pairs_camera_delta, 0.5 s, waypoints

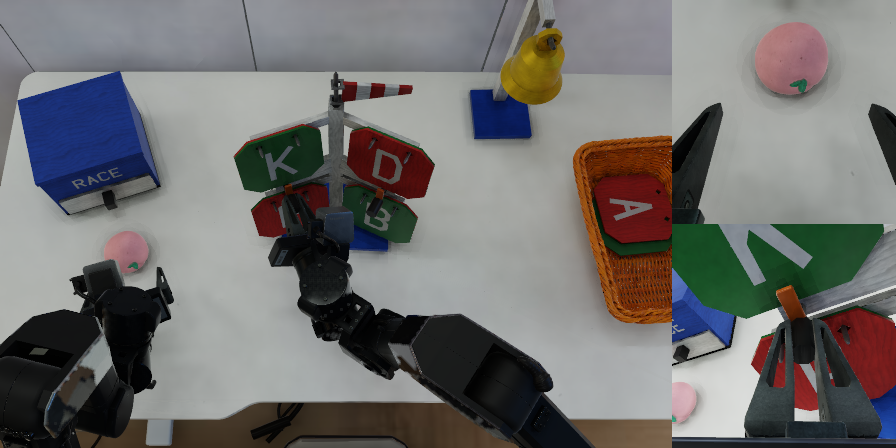R -59 -28 954, -34 -82 45, 88 -12 45, 15. L -305 89 999, -26 -51 82, 95 -30 12, 95. Camera 1035, 0 -36 -93

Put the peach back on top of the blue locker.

R: grip=-15 | L: position x=-17 y=-32 z=+52 rotation rx=+0.1 ry=+0.0 rz=+0.2 grip=+1
